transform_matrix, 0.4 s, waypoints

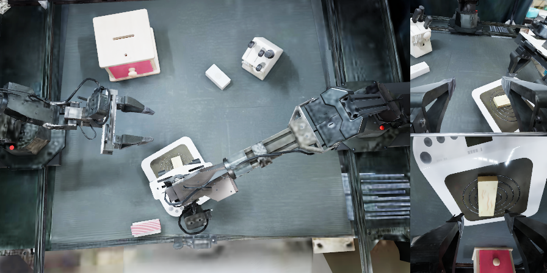R -133 44 80, 29 6 -95, -26 96 -2, 48. L -33 111 169, -8 -96 -29, -99 5 11, 62. Camera -255 -10 992, 22 -1 -97, -5 -100 0
right matrix: -0.920 -0.262 0.291 -0.133 -0.255 0.965 0.061 0.044 -0.297 -0.018 -0.955 0.080; gripper: 0.048
left matrix: 0.096 -0.992 -0.079 -0.033 -0.293 0.047 -0.955 0.111 0.951 0.115 -0.286 0.169; gripper: 0.062

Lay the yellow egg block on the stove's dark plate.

right matrix: -0.920 -0.269 0.286 -0.134 -0.262 0.963 0.065 0.043 -0.293 -0.015 -0.956 0.101; gripper: 0.050
left matrix: 0.095 -0.992 -0.079 -0.033 -0.292 0.048 -0.955 0.111 0.952 0.114 -0.285 0.169
